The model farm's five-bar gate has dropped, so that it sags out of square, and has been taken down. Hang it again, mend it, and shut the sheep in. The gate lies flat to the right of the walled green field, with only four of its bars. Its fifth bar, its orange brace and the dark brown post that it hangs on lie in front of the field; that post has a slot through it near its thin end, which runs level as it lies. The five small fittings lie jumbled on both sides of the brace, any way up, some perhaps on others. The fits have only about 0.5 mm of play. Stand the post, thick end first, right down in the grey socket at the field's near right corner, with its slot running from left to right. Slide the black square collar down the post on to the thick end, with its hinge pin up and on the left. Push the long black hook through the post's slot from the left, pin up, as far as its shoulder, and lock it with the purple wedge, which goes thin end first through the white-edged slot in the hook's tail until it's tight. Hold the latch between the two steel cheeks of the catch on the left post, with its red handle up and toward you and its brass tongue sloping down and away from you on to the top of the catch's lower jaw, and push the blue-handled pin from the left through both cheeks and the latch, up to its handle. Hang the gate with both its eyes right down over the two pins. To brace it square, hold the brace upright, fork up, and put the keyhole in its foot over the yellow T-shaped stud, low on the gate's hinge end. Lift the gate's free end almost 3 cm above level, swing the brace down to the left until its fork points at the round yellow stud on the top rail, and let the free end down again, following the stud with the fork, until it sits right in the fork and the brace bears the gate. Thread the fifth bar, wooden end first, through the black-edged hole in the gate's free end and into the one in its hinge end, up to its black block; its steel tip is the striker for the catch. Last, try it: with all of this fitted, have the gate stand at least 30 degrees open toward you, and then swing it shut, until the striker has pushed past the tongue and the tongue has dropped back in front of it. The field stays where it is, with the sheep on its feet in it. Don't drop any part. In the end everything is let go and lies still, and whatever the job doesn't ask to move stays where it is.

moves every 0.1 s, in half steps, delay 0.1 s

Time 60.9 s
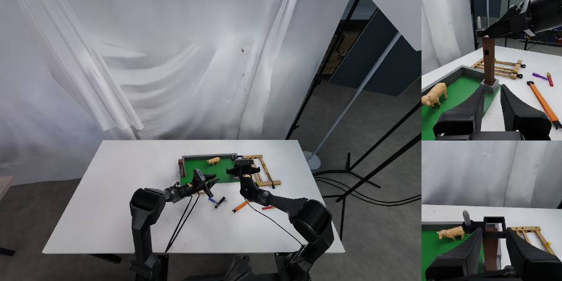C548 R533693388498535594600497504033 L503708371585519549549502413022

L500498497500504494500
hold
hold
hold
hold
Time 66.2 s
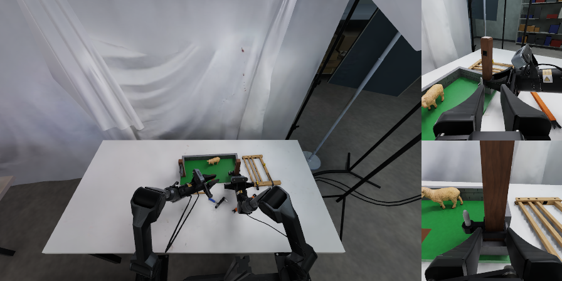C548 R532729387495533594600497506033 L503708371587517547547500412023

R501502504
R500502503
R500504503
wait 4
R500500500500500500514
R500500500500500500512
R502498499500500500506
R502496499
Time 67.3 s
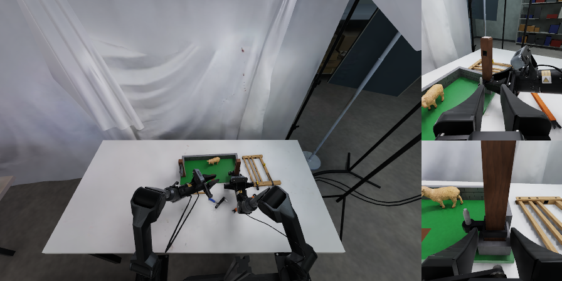C548 R531730388495533594600497506044 L503708371587517547547500412023

R502496499
R502496499
R502496499
R502496499
R502496499
R502496499
R502496499
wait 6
R501492476
R503484451
R493484438496494501500
R480486439493486504500
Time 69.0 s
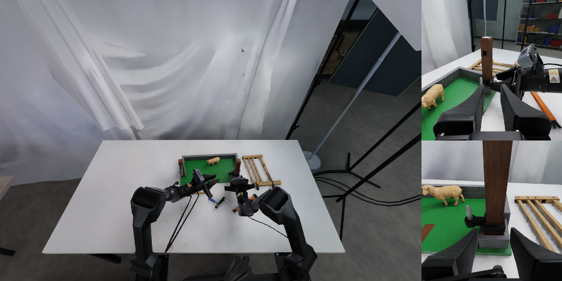C548 R532728383494533594600496508044 L503708371587517547547500412023

R466494450485476504500
R453506453478468505500
R446514451474460501495
R446516446473458499495
R454518439472458495495
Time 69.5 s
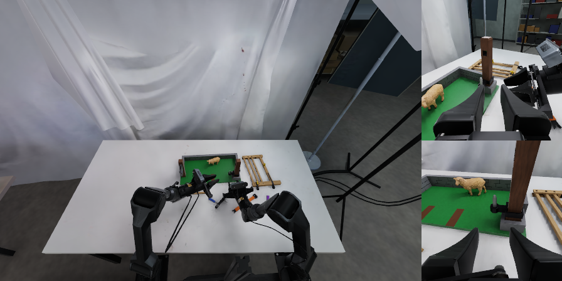C548 R524726372476542587596501526041 L503708371587517547547500412023

R464518436472460492500
R476520431474460488500
R485522429474462485500
R493518448483474489500
R500518456484478487495
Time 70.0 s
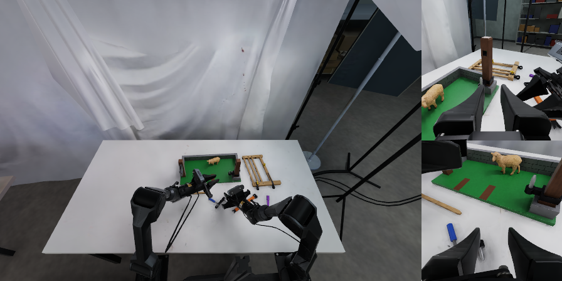C548 R518729358456559568584502554038 L503708371587517547547500412023

R505514462487482488495
R506514461487482488500
R507514465490484488500
R506512476492490491500
R509510482494494492500
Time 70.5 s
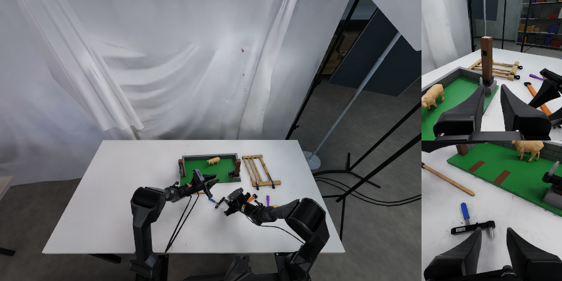C548 R518730352452565559578500563034 L503708371587517547547500412023

R508508485495494494500
R509510482494494492500
R510510481494492492500
R510510481494492492500
R508508485495494494500
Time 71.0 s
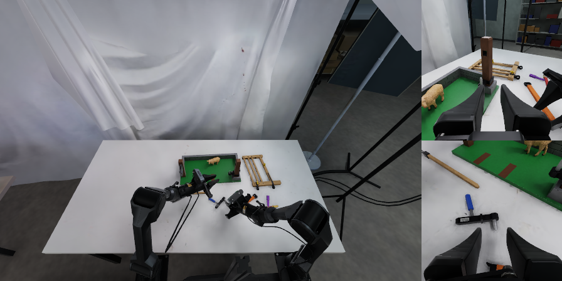C548 R519731349452569555575499567034 L503708371587517547547500412023

R506508492496498495500
R505506496
R504506499
R504506499
R504506499
R504504499
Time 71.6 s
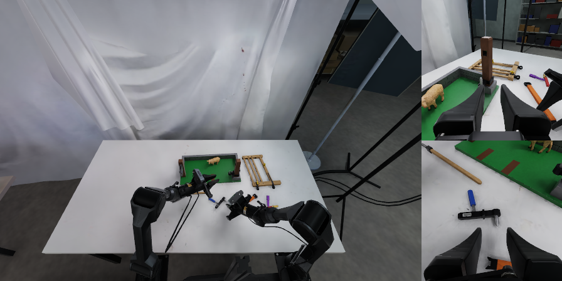C548 R520731347452570553573499568034 L503708371587517547547500412023

R503504500
hold
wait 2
R495514512500494500500
R490524522500490500500
R488522520500490500500
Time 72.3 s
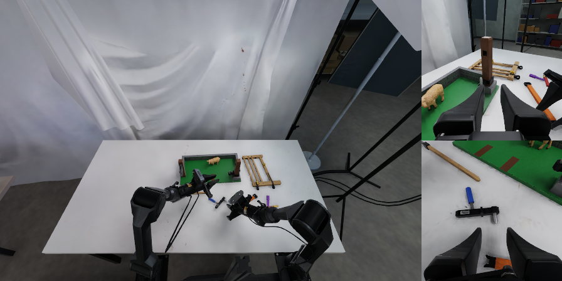C548 R521733348453572552573499568034 L503708371587517547547500412023

R480514522504488502500
R477512522505488503500
R478512524505490503500
R481504518504492505500
R482502515504494505500
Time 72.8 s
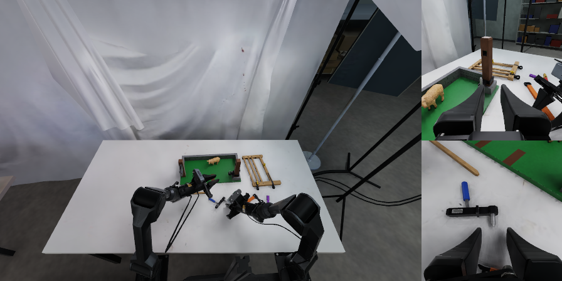C548 R519738351451573548569498573034 L503708371587517547547500412023

R479504515504496505500
R480504514504496505500
R480504514504496502500
R479504515
R480504514
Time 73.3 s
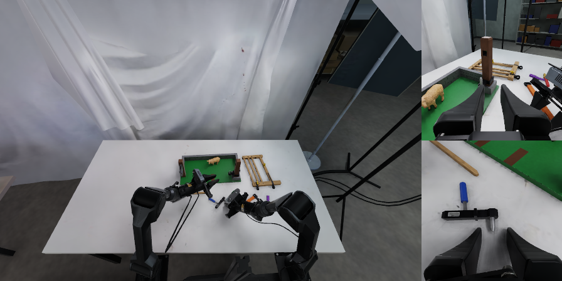C548 R518740353450572548568499573034 L503708371587517547547500412023

R483502511
R487498506
R487494506504498505500
R488496505
R488496505
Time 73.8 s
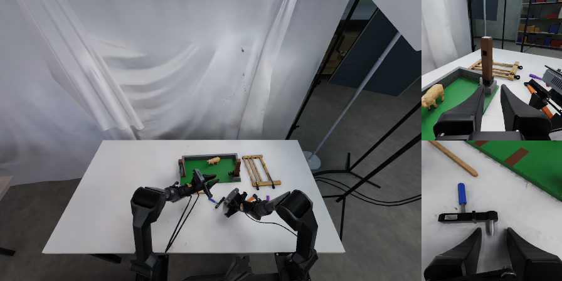C548 R517741353450572548568499573034 L503708371587517547547500412023

R491496505
R493496504501498502466
R496498501501498502466
R497500500500498500481
R499500498500498500493
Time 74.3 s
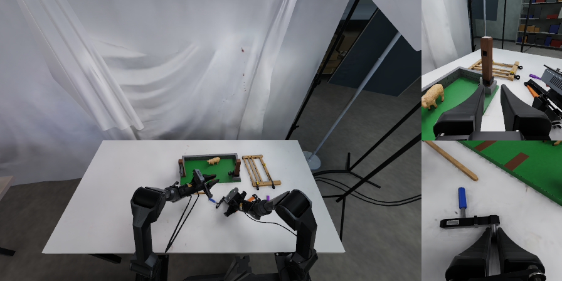C548 R516740354449571549568499573008 L503708371587517547547500412023

R499500498500500500493
R500500500500500500493
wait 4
R500472500 L481490484497496505500
R500446500 L463480471494490508500
R498442504505494493493 L444478453492486512500
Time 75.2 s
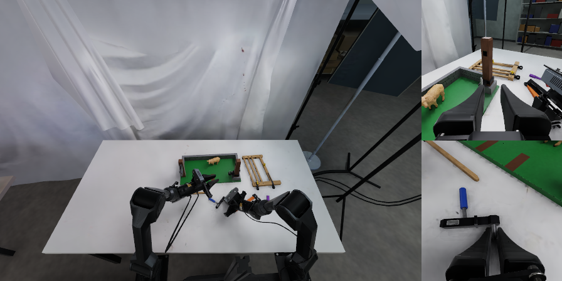C548 R516739354449571548567499574008 L502707370586517547548500412023

R496452511511488488493 L437482443490484513500
R498468513513486484493 L442490444492484512500
R496478514516480481493 L443496441490484513500
R496480517518478477493 L442502437490484513500
R493482516517478480493 L447504443491484511500
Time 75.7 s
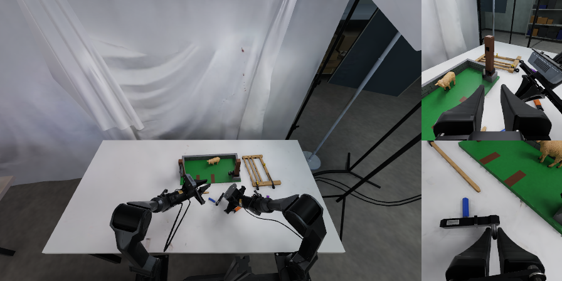C548 R515732357450572549561489579008 L490702360579526555557501418023

R494480521519476476493 L451510445491486511500
R492480522522472474493 L454512445491486511500
R492478525525468471493 L467512460494490508500
R492478525525468468493 L482512476495494504500
R494478524525468468493 L492508491
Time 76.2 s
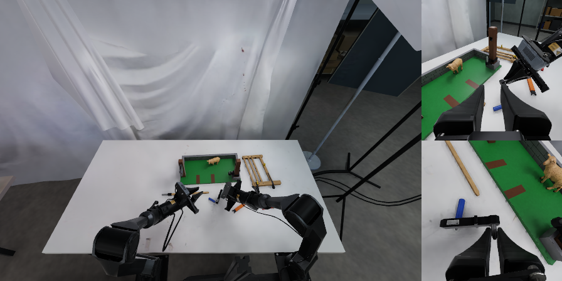C548 R513729361453572550542469585008 L482702350573532560564501423023

R494480524524468467493 L495506494
R495480522523470468493 L496504495
R495480522521470469493 L496506495
R495480522521470466493 L496506495
R495480522521470466493 L496504498
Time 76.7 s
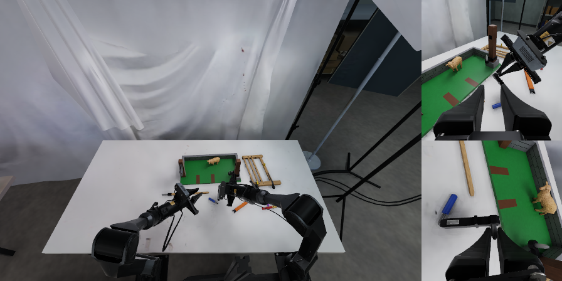C548 R511724367456573552513448584008 L481702349573533560564500423023

R497480521521468466493
R498482520520468465493
R498480520520468465493
R498480520520468465493
R500478518517468467493
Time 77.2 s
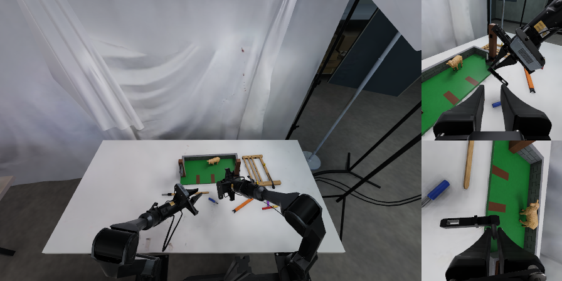C548 R509719372460574554481435574008 L481703349572533561564500423023

R499478517517470467493
R499480517516470466493
R501480517516472466493
R500482516517470465493
R497484515516468463493
